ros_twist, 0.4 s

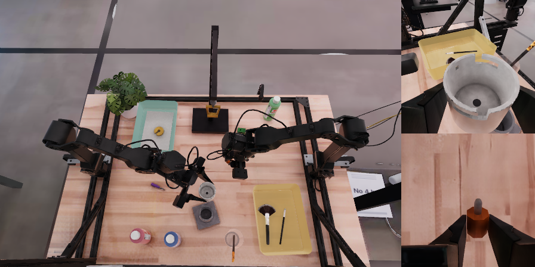R 24 -96 82, 0 35 -94, 100 -1 -1, 20. L -123 2 190, -37 -83 -43, -91 41 -1, 58. Camera -296 12 1025, 43 2 -90, 1 -100 -1

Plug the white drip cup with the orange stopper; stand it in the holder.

right_twist: {linear: {x: -0.018, y: 0.041, z: 0.022}, angular: {x: 0.49, y: 0.00, z: 0.02}}
right_gripper: {position: 0.007}
left_twist: {linear: {x: 0.045, y: 0.001, z: 0.016}, angular: {x: 0.02, y: 0.00, z: 0.16}}
left_gripper: {position: 0.045}
